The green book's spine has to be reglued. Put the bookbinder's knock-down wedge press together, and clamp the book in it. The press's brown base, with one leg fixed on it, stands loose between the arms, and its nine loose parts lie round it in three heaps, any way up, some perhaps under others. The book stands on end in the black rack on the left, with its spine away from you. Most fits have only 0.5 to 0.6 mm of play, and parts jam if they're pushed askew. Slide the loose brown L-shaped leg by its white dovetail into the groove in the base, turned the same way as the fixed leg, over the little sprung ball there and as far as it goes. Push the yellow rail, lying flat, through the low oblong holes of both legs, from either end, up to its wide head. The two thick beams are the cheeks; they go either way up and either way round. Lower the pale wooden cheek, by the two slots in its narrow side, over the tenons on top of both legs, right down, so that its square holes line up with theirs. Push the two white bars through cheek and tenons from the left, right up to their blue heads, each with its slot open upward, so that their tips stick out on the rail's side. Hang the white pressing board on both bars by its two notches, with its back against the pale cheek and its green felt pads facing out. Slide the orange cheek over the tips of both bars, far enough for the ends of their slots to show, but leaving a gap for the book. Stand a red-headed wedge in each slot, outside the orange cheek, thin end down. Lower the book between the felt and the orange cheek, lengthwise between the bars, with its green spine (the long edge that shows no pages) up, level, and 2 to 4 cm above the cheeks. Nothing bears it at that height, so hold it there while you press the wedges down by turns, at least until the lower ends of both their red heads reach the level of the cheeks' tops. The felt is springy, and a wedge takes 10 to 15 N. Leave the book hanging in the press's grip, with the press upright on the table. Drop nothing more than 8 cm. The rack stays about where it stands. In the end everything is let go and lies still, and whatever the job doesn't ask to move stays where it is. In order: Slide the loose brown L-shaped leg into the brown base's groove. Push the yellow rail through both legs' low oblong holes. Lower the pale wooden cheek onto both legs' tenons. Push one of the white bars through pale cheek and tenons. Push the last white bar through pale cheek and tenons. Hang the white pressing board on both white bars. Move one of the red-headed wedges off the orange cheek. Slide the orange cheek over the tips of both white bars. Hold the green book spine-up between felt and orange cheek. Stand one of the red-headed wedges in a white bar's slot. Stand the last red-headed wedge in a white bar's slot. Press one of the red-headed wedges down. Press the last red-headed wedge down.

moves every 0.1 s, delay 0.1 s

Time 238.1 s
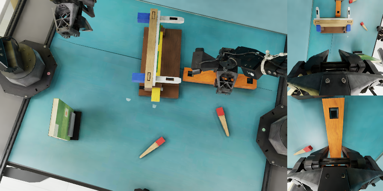C576 R570736321500600500514500599044 L467672343545589499494502400037

R502471480491507503490
R500482476487511505490
R497490476484512506490
R496493478483513507490
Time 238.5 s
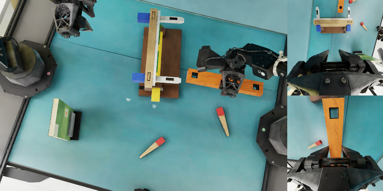C576 R571728314496599488522513597044 L467672343545589499494502400037

R493494479483513508490
R491494480483513508490
R489493481483513509490
R487493483483513509490
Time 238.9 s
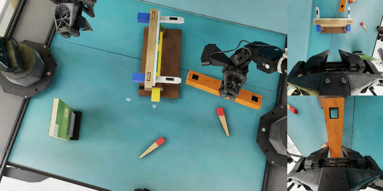C576 R569726307484594470535534588044 L467672343545589499494502400037

R486492486484514510490
R485491487484514510490
R484489490484514511490
R483488492484513512490
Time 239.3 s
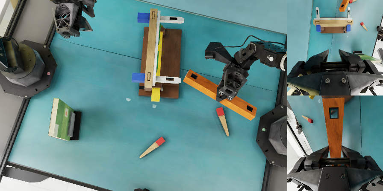C576 R564723302467584458543553573044 L467672343545589499494502400037

R483487496485514512490
R482486498485514512490
R483485501486514513490
R482484504487514514490
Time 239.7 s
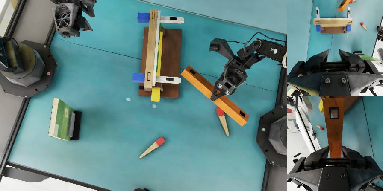C576 R559719301448571452545570555044 L467672343545589499494502400037

R483483508487515514490
R484482510488515514490
R485482513488515514490
R485481515489515515490
